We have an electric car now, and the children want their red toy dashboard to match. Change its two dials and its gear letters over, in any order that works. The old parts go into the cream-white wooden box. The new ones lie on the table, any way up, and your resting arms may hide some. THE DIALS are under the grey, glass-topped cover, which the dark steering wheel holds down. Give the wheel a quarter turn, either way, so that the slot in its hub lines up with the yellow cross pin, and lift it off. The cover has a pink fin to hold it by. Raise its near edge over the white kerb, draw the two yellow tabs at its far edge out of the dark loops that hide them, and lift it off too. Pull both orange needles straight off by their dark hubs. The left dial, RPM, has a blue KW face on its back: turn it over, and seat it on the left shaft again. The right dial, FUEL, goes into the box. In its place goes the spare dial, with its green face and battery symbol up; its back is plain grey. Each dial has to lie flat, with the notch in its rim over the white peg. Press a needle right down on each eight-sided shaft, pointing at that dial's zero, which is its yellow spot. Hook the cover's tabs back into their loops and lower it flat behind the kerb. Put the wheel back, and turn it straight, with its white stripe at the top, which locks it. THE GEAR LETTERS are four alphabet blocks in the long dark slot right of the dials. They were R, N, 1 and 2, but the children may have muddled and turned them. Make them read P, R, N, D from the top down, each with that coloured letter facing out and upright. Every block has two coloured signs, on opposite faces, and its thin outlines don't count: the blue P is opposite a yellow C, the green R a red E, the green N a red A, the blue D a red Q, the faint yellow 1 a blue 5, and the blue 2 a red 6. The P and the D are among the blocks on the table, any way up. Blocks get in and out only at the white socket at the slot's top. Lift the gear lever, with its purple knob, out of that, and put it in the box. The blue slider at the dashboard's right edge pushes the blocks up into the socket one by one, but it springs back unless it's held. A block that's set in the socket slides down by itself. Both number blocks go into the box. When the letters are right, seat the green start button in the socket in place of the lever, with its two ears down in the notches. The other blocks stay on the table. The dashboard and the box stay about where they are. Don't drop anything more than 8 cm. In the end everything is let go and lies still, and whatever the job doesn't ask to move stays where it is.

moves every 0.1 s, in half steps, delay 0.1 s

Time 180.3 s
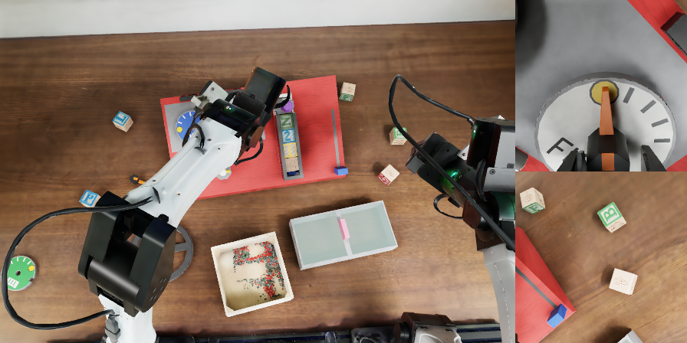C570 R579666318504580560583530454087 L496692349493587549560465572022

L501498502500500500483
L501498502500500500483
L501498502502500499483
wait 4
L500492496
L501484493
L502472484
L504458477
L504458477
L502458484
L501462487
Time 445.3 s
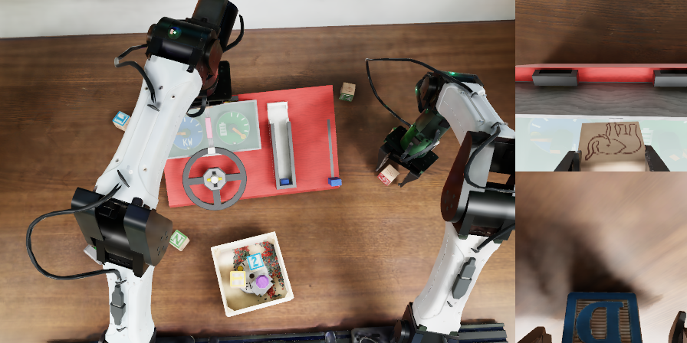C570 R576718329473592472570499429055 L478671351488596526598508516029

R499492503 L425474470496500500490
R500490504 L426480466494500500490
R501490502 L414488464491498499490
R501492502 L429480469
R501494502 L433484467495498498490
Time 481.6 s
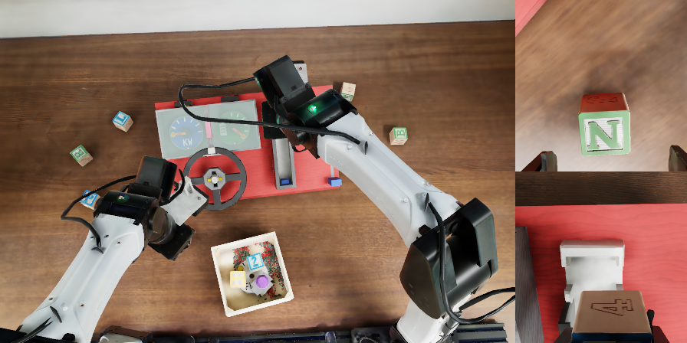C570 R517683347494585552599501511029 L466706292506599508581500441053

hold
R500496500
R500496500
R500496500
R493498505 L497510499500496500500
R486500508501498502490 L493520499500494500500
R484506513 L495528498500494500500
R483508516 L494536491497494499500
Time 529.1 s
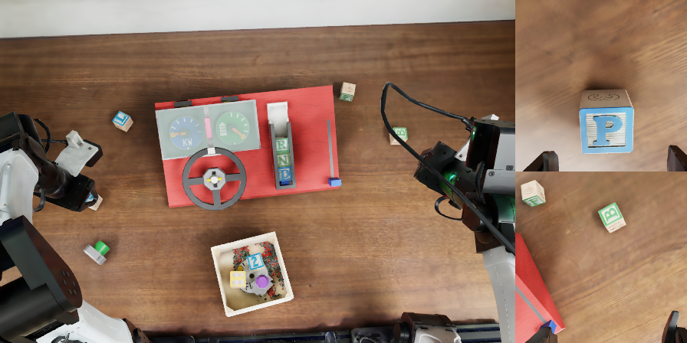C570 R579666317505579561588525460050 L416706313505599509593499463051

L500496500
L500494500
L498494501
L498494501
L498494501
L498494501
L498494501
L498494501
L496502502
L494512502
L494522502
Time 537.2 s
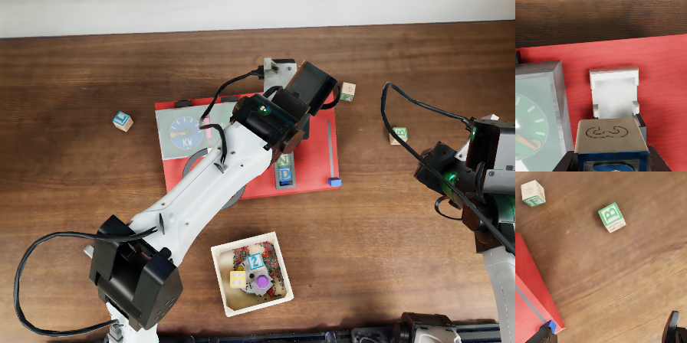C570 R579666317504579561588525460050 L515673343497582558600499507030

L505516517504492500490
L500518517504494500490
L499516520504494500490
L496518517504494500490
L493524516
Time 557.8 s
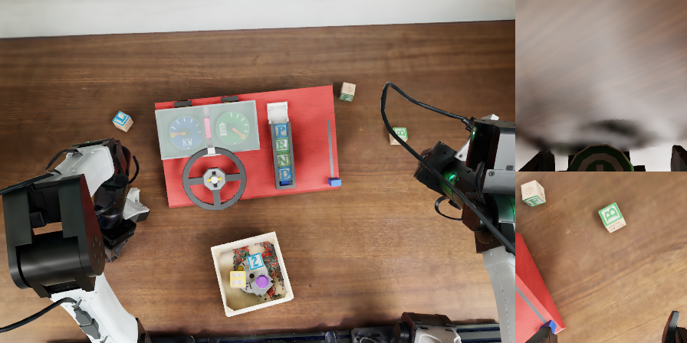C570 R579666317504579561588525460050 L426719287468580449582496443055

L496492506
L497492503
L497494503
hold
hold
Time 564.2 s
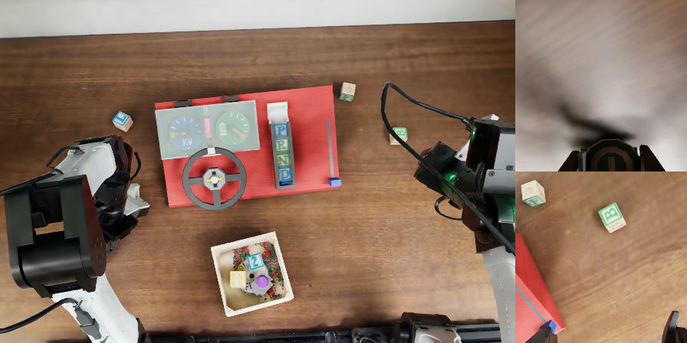C570 R579666317504579561588525460050 L426717288467580450583499444026

L502432510515496500490
L502412527533492502490
L504424537548486502490
L506448541552480500490
L507478538549476497490
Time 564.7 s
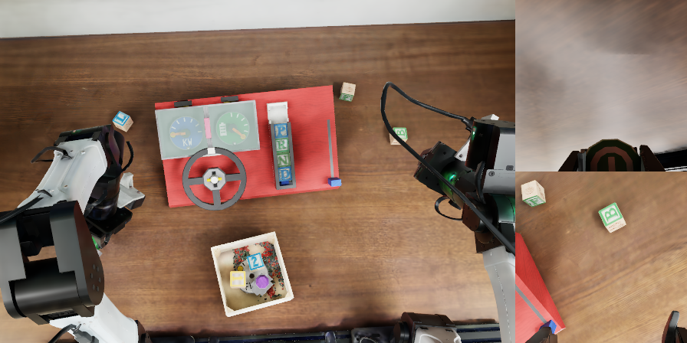C570 R579666317504579561588525460050 L427706291468586459584505446026

L507492534548474496490
L508500529547474494490
L511502526544474491490
L509504529545476488490
L508504531545476488490
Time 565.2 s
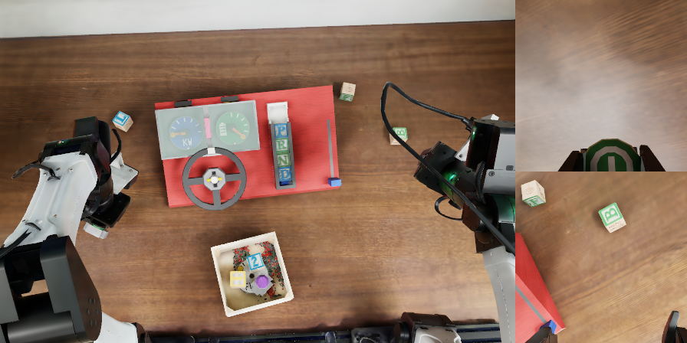C570 R579666317504579561588525460050 L428705301474596486591519462026

L508502531545476488490
L508502536544478486490
L508500536544478486490
L508498536545480484490
L507494534545480484490
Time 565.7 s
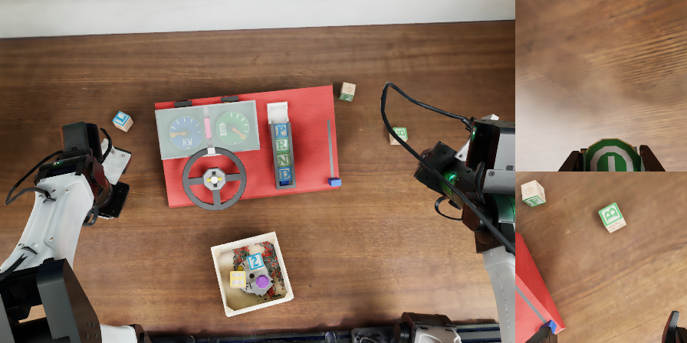C570 R579666317504579561588525460050 L429707311480597515595523480026

L505492535545482484490
L505490535544484482490
L507490534546486481490
L508486531546488481490
L509484529546488479490
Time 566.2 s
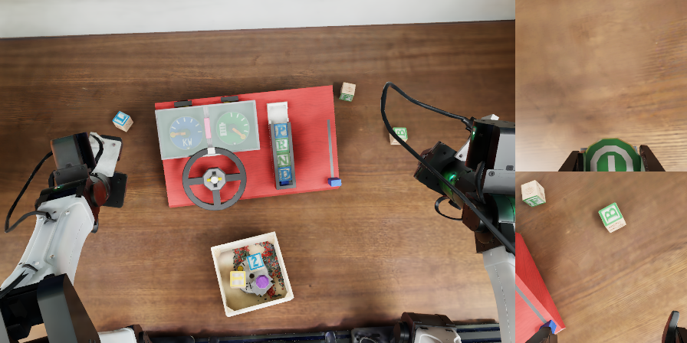C570 R579666317504579561588525460050 L428706322485588545598519496026

L508482525546490479490
L507480523546492479490
L511482517546496479490
L512482514546498479490
L515498505541500479490
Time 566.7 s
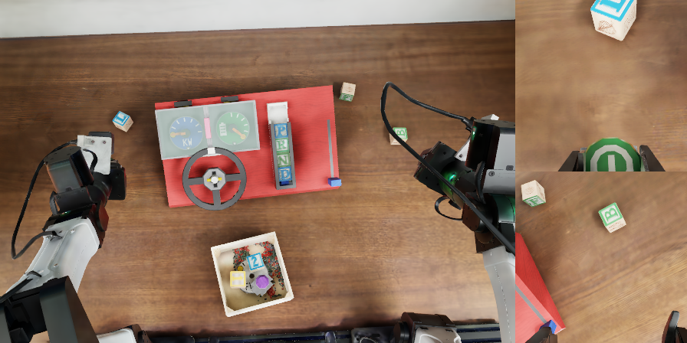C570 R579666317504579561588525460050 L429702330489568572599510506026

L516516498538502478490
L517540489520502481490
L515554479501502482490
L510540483497502488490
L504524490500500494490
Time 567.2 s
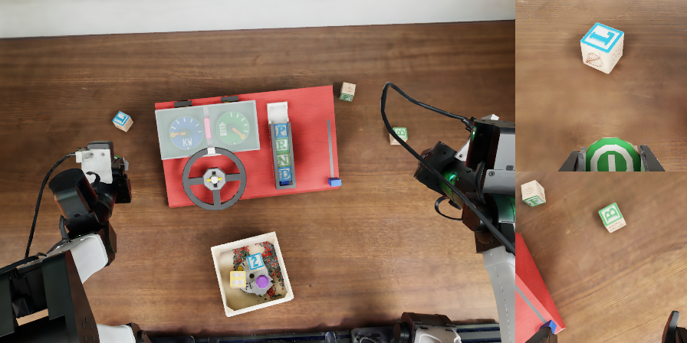C570 R579666317504579561588525460050 L430705331494553585600501506026

L502522488
L501524487
L501526487
L501522487
L503516486
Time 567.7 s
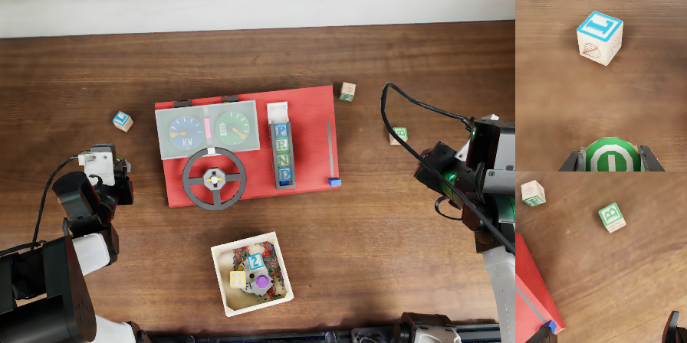C570 R579666317504579561588525460050 L430709332495553585600500506026

L502508488
L502506488
L502504488
L502506488
L501504491
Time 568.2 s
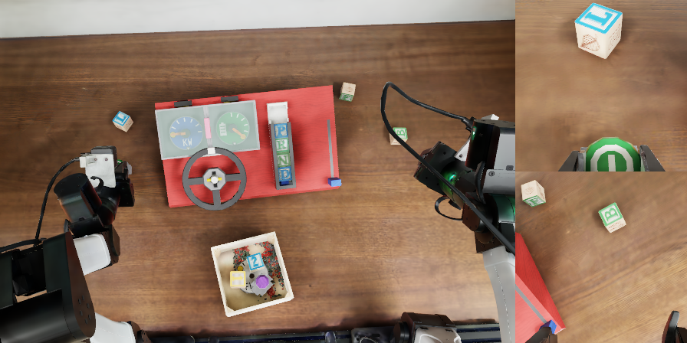C570 R579666317504579561588525460050 L431710331495553585600499506026

L498500496
hold
hold
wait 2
L500504500
L500508500
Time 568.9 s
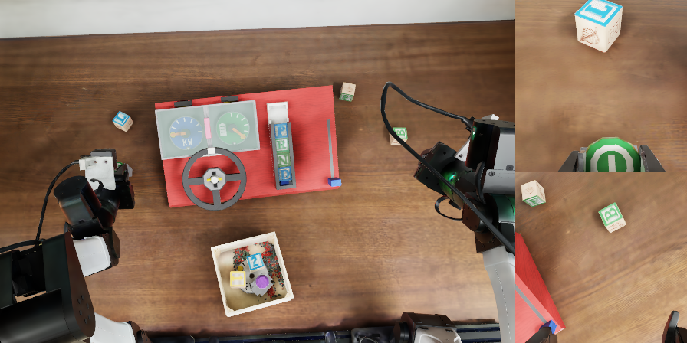C570 R579666317504579561588525460050 L431710330495553585600498507026

L500514500
L501520497
L501514497
L501510497
L500506500
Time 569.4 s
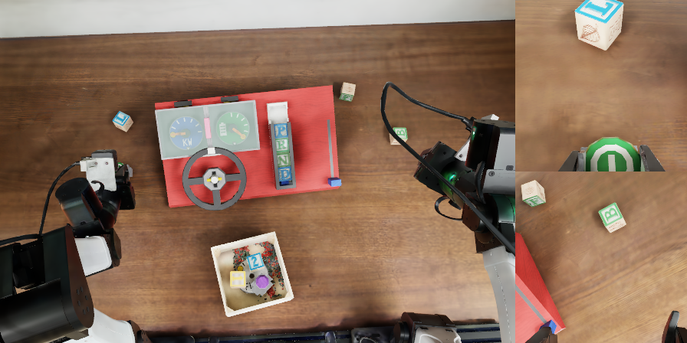C570 R579666317504579561588525460050 L431712330495552585600498507026

L500506500
L500506500
hold
hold
hold
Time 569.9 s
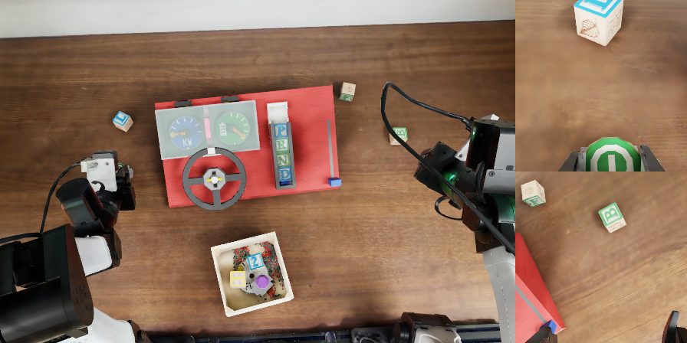C570 R579666317504579561588525460050 L431712330495553585600498507026

hold
L500498500500500500527
L500498500500500500527
L500498500500500500521
hold
hold
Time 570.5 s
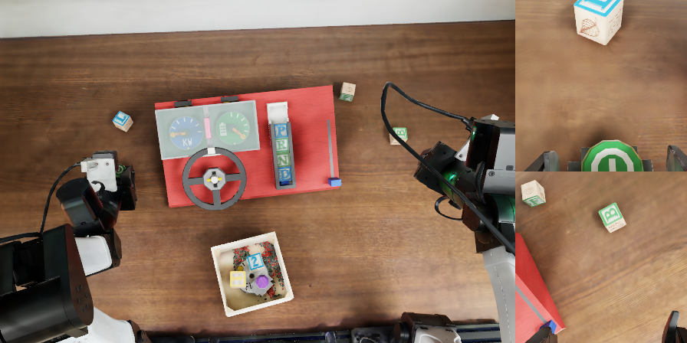C570 R579666317504579561588525460050 L431713330495553585600498507051

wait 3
L501482491
L501464482
L497448486496500500500
L493444492487500499500
L488456513476500499500
L482450540477500501500
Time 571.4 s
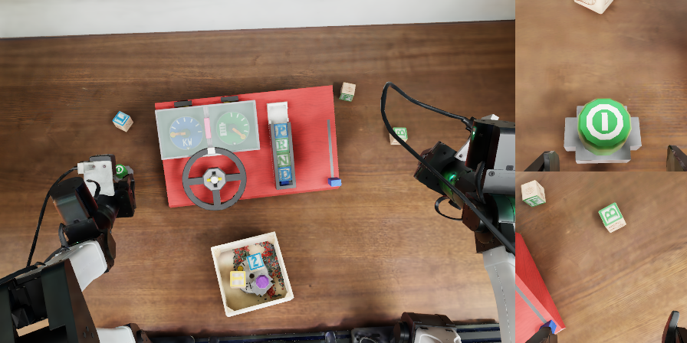C570 R579666317504579561588525460050 L432711324498565576599493508051

L479454545474498504500
L482464540468498507500
L488476533464500508500
L492484527463502509500
L495482519461504510500
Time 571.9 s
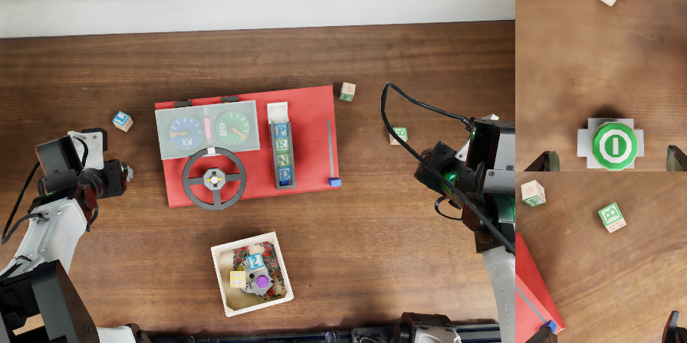C570 R579666317504579561588525460050 L430706328501584554599491511051

L494480517461504510500
L496480517461506511500
L496482512461508511500
L496494512470508512500
L496504517481508512500
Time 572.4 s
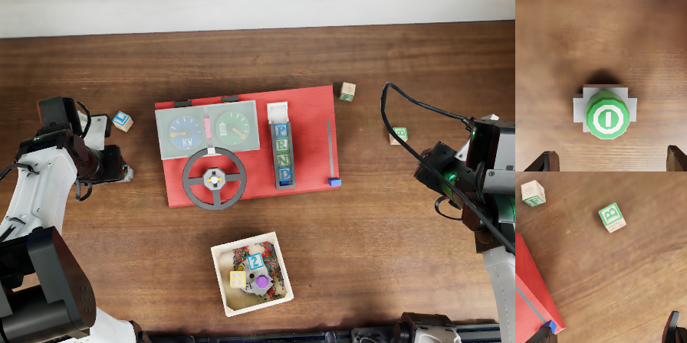C570 R579666317504579561588525460050 L431703327503597524599494512051

L496512512483508511500
L499512509487508510500
L498506512493506509500
L498500512497506508500
L499498513499506507500
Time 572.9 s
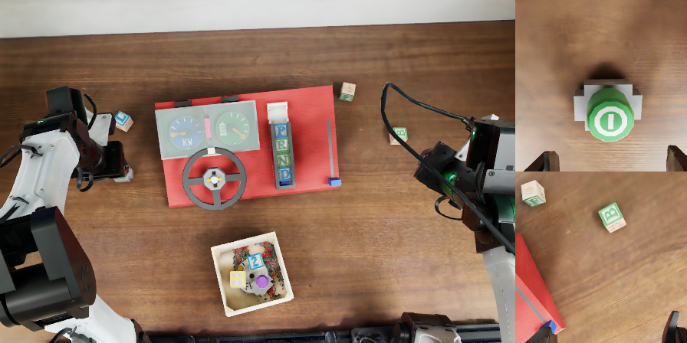C570 R579666317504579561588525460050 L430705327502599514599496511051

L499498513499506507500
L500500511499506507500
L501500508498504505500
hold
hold
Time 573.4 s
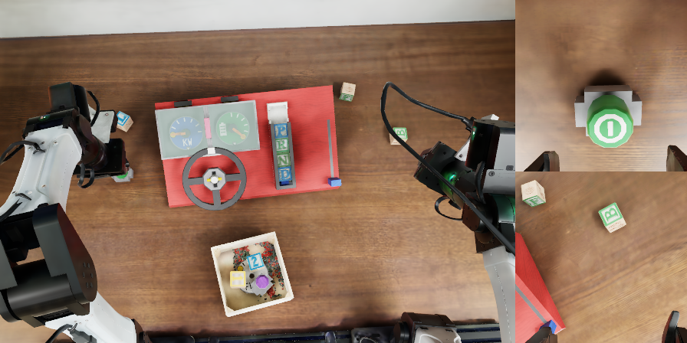C570 R579666317504579561588525460050 L431705329500599514600499508051

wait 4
L502506499
L504512498
L504520498
L504528498
L502536495
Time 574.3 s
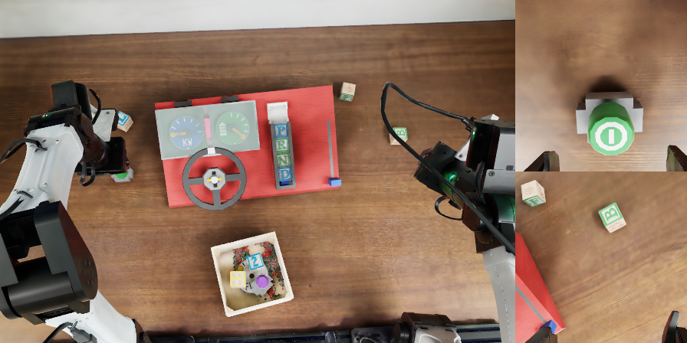C570 R579666317504579561588525460050 L430705330499599515600500508051

L504542490
L505538485
L505534485
L505532485
L505534485
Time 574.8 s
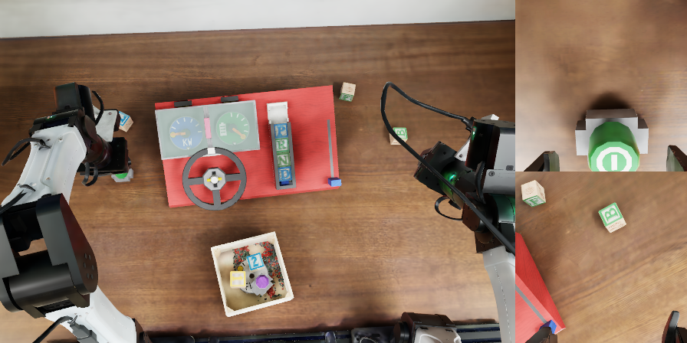C570 R579666317504579561588525460050 L430709331499599515600500508051

L507536484
L505536485
L505530485
L506524483
L504520483
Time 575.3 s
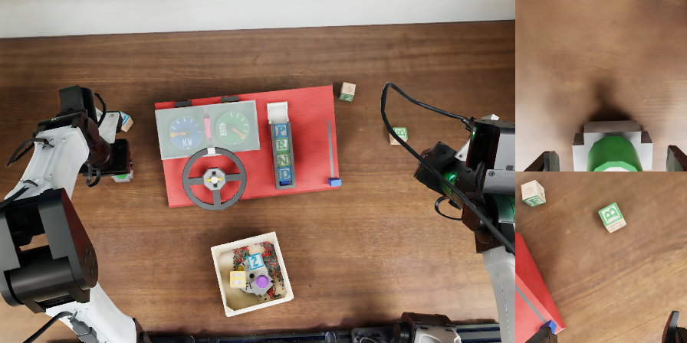C570 R579666317504579561588525460050 L430712332499599515600500508051

L504518483
L504518483
L504518483
L503514486
L501508493
L501502497
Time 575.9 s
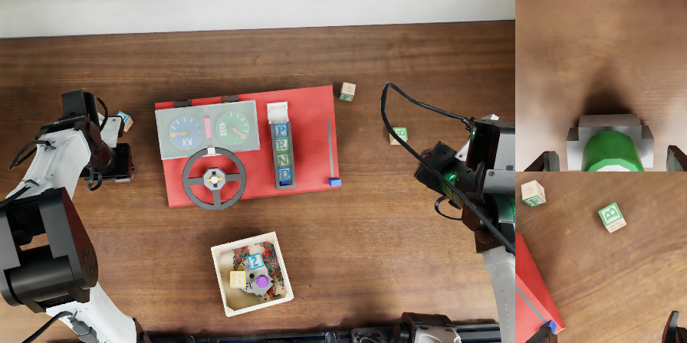C570 R579666317504579561588525460050 L431714330499599513600500508051

hold
hold
L500500500500500500460
L500500500502500499460
L500500500502500499470
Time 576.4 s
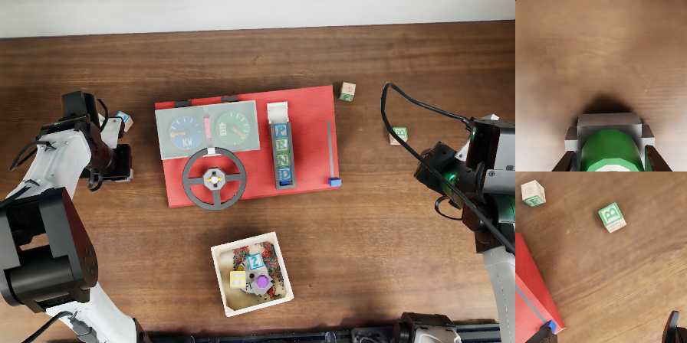C570 R579666317504579561588525460050 L431714330499599513600500508028

L500500500500500500474
L499500498500500500474
L499500498500500500474
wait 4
L500476500
L500450500
L506404509506500504490
L509358529517500506490
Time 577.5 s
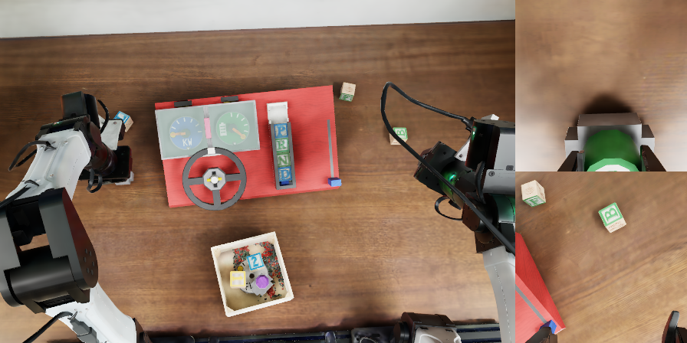C570 R579666317504579561588525460050 L432713327501600508600499508026

L526326552531498511490
L521360552530498509490
L531370544525496509490
L546376533518494508490
L566358540522494511490
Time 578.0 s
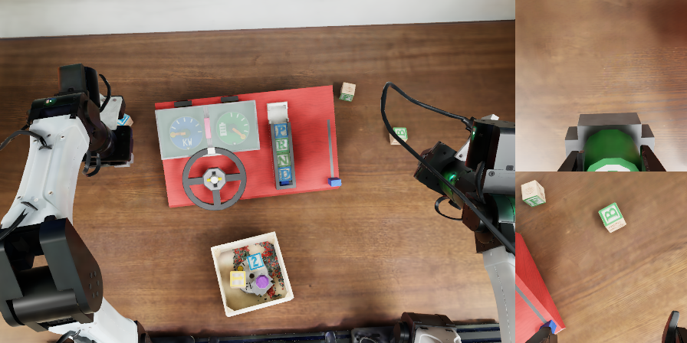C570 R579666317504579561588525460050 L437693331497599515600502506026

L583352544528494510490
L589356539530490509490
L596366530531488507490
L601374526533486506490
L590398519528486504490
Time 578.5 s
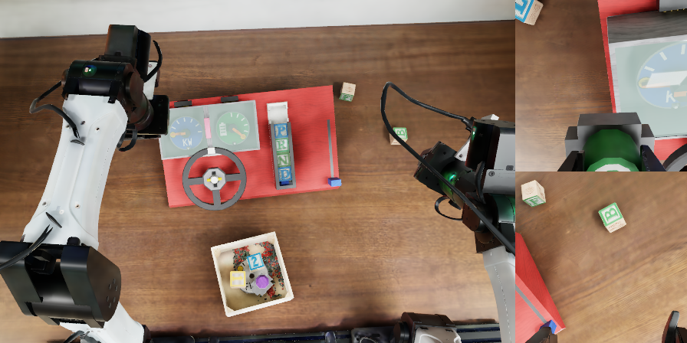C570 R579666317504579561588525460050 L458671337492596525600507504026

L578416516525484503490
L566434514520484502490
L544456512513486501490
L550464512513488501490
L558464511515488500490
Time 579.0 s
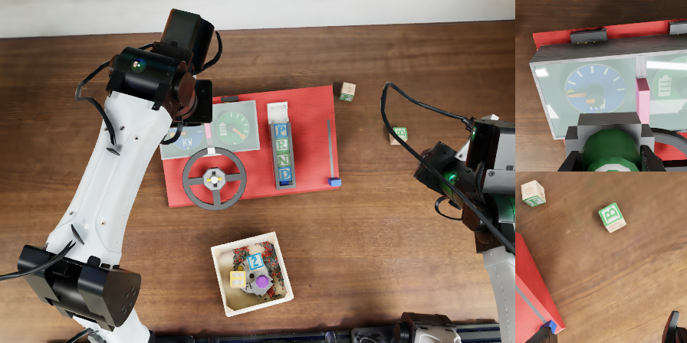C570 R579666317504579561588525460050 L475660338490593536599507508026

L575458510517492500490
L555464508514492498490
L553470509514490498490
L559476508514490498490
L578478507516492498490
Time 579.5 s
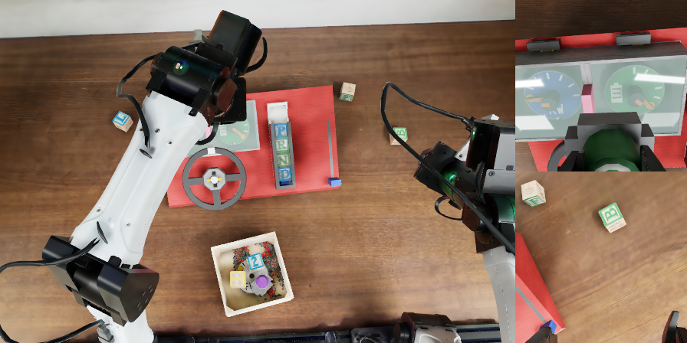C570 R579666317504579561588525460050 L489657339490591541599506510026

L559480506514492497490
L554488510514490497490
L558494515514490497490
L574502517516492498490
L558500515514494497490
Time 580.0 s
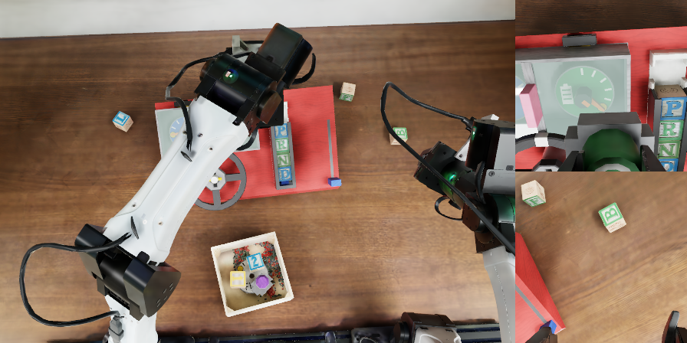C570 R579666317504579561588525460050 L503659339491589545599505511026

L545512521512492497490
L540520529510492498490
L540532529509492501490
L533542528503496503490
L521534524503496503490
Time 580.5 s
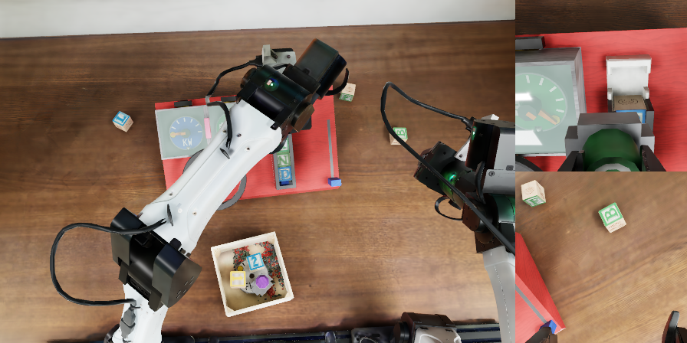C570 R579666317504579561588525460050 L514668342491587548599504512026

L509528522503496503490
L503518518503496503490
L497522514502496504490
L495522515502496504490
L493522516502496506490
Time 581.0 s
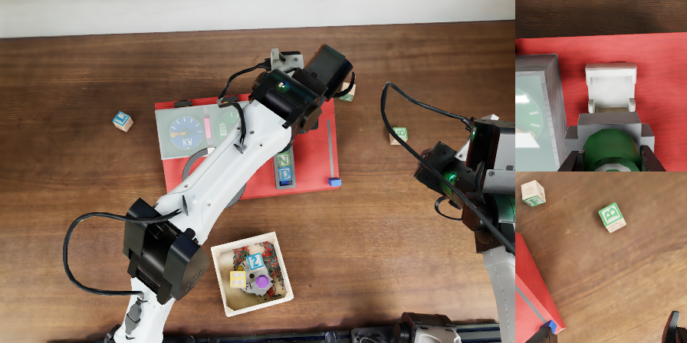C570 R579666317504579561588525460050 L517673345491587548599503513026

L493520516502496506490
L492520516
L492518516
L491518515
L489516515
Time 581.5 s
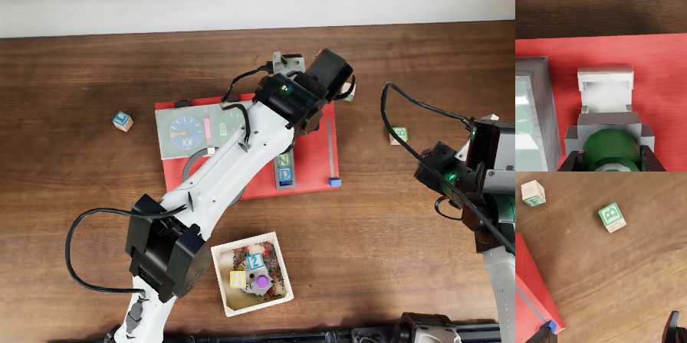C570 R579666317504579561588525460050 L518676346491587549599503513026

L487510512
L487506512
L487504512
L487504512
L487502512
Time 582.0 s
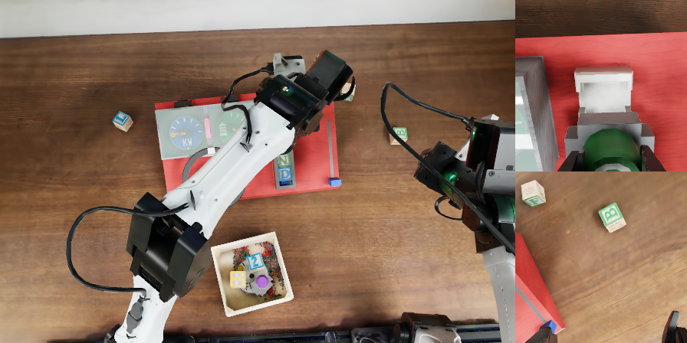C570 R579666317504579561588525460050 L518678347491587549599503513026

L489500511
L490496508
L496492506
L499490503
L501490502
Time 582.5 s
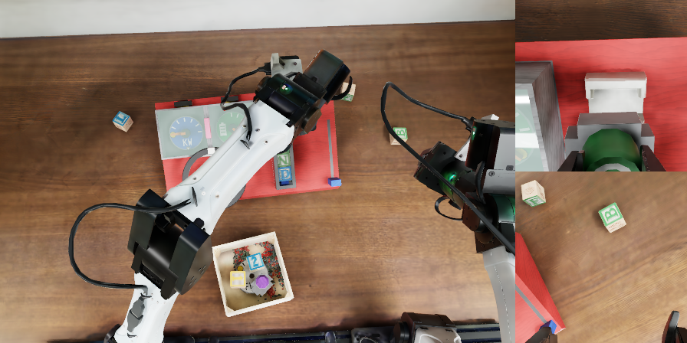C570 R579666317504579561588525460050 L516679348488587549599506514026

L503490501
L503490501
L503492501
L500496500
hold
hold
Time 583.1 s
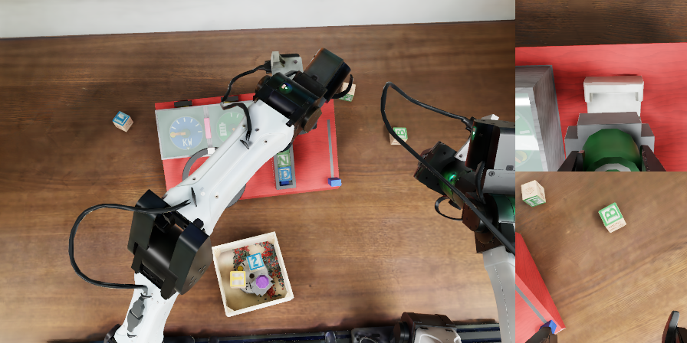C570 R579666317504579561588525460050 L516678348488586549599505514026

hold
L501502502498502496490
L502506504498502494490
L501512508498502494490
L506520509498502494490
L506522504
L506530500
L504536500495502498490
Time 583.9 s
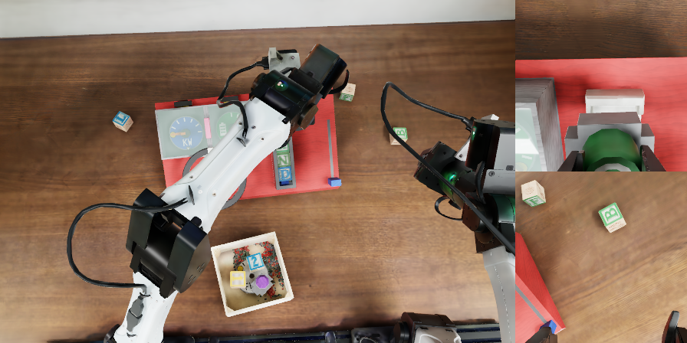C570 R579666317504579561588525460050 L516678350490585551599503514026

L504542498493502499490
L502544495491502499490
L503546492491502499490
L503548492491502499490
L503546490492502501490
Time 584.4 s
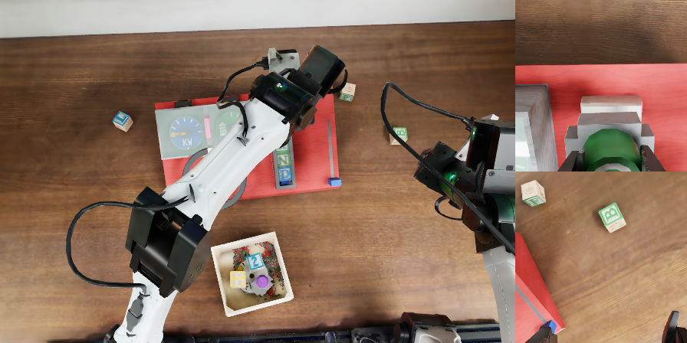C570 R579666317504579561588525460050 L516680352491585552599502515026

L503538490492502501490
L503534490492502501490
L503532492493502499490
L503532492493502499490
L503532490492502501490
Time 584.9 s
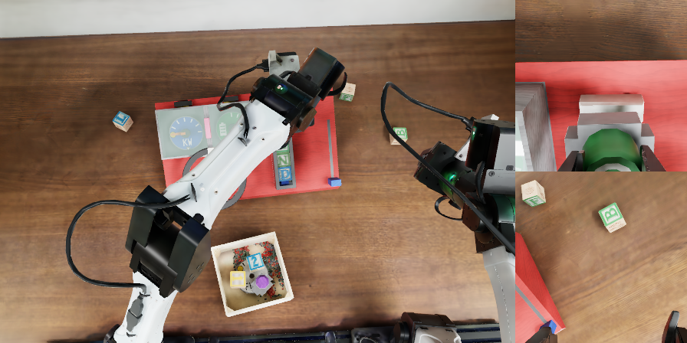C570 R579666317504579561588525460050 L516682351490585551599502515026

L503524490494502500490
L502516495
L503510497
hold
hold
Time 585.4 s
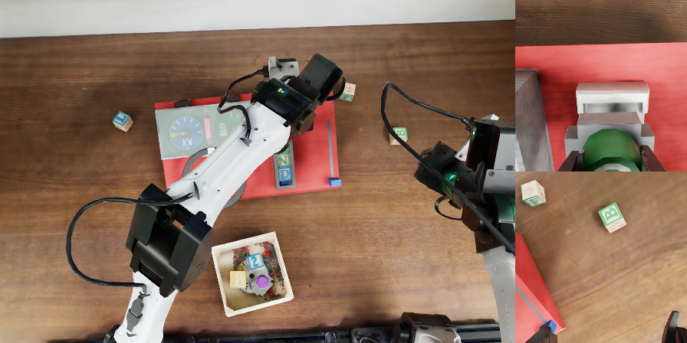C570 R579666317504579561588525460050 L516685350491587549599503514026

hold
L501502502
L501504502
L501506502
L500506500
L498508501501500502490
L498508501
